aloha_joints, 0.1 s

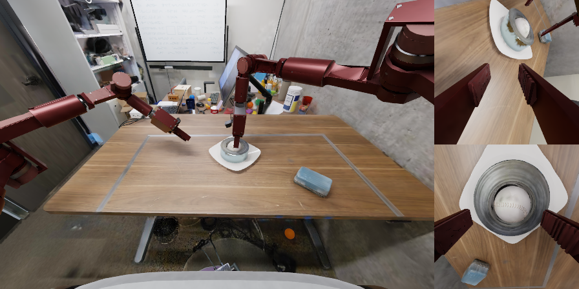R joints 22 101 -35 -37 135 87 -45, 593 -83 111, -1 1 -100, 99 -10 -1, 89. L joints -6 59 0 -69 -136 70 12, 594 145 116, -8 -74 -66, -68 -45 58, 36. Base. Camera 58 1 513, 77 0 -63, 0 -100 -1
[-0.113, 1.026, -0.001, -1.211, -2.376, 1.222, 0.213, 0.39, 0.391, 1.759, -0.611, -0.644, 2.357, 1.517, -0.785, 0.97, 0.000, 0.000, 0.000]

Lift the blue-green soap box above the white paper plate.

[-0.113, 1.026, -0.001, -1.211, -2.376, 1.222, 0.213, 0.39, 0.491, 1.631, -0.614, -0.852, 2.377, 1.448, -0.685, 1.00, 0.000, 0.000, 0.000]
